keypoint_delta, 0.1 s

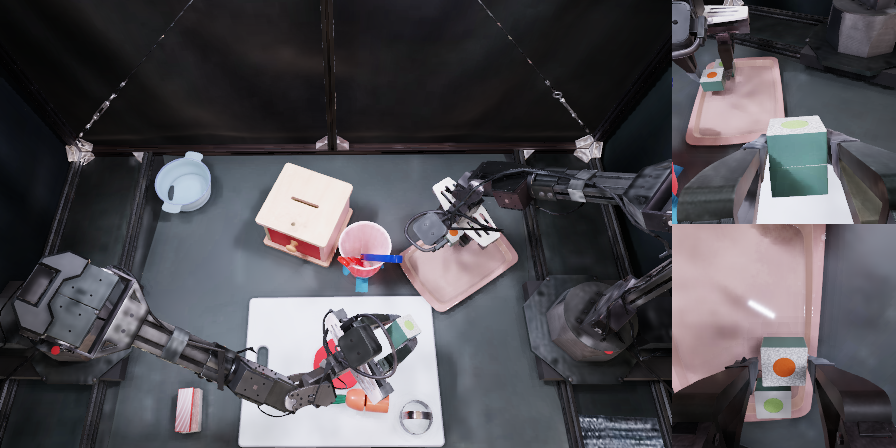R 230 898 427, -1 100 1, -54 -2 84, 36. L 98 801 199, 83 26 48, 50 1 -87, 37. Camera 937, -1 89 45, 100 2 0

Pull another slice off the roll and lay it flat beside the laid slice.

R505510498486499525525501464 L500500500482500531518501468
